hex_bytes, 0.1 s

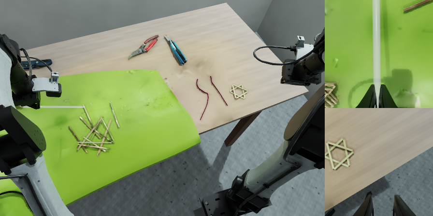R 418 554 420, 5 95 32, 99 1 -16, 22. L -425 597 350, -8 99 -8, 34 -4 -94, 6. Camera 717, 0 87 49, 100 0 0

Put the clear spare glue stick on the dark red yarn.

800800800800800800C668A582E8218038DA7A3FBC
